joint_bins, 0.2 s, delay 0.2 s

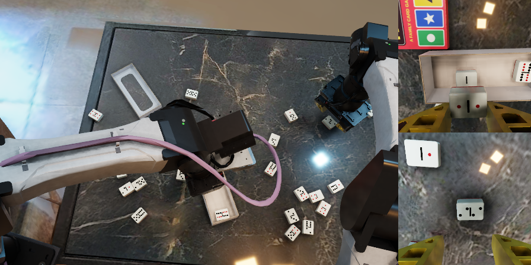R joints 3 139 123 -72 3 40, 482 -293 56, 6 -4 -100, -60 -80 0, 41. L joints -53 120 99 -58 2 2, 260 -52 84, 9 -16 -98, -83 -56 2, 28. Camera 96 -82 729, 36 10 -93, 28 -96 0

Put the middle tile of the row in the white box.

128 128 128 128 128 128 112 128 128 127 128 128 128 68
